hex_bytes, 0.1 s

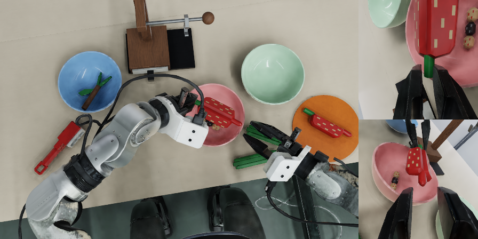R 141 722 114, -77 26 59, 38 -56 74, 25. L 27 734 176, 60 68 42, -30 68 -67, 9. Camera 816, 0 98 19, 100 0 0

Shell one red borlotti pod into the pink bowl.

80583881C7A180C82E9327DA7CA79581B7E37FAFFF
